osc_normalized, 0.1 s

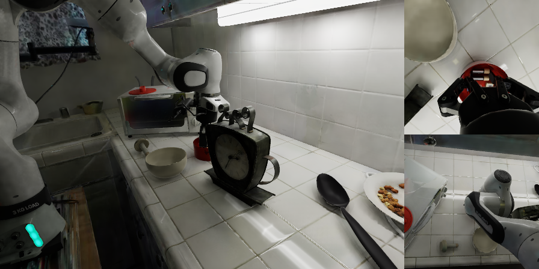R 547 -21 18, -12 8 -99, 62 78 -1, 50. Camera 170 -694 381, 45 81 -37, 86 -51 -8

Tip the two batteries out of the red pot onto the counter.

[0.000, 0.000, 0.000, 0.000, 0.000, 0.000, 0.79]
